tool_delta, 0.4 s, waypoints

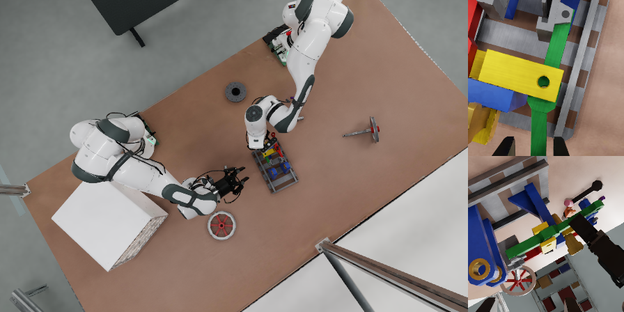R 40 1272 150, 77 37 53, -34 -46 82, 51. L 121 1342 303, 14 98 -16, -75 0 -66, 31. Camera 1466, -1 98 18, 100 1 0

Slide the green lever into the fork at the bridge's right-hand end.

R500500500500500500499 L494503501500499501501
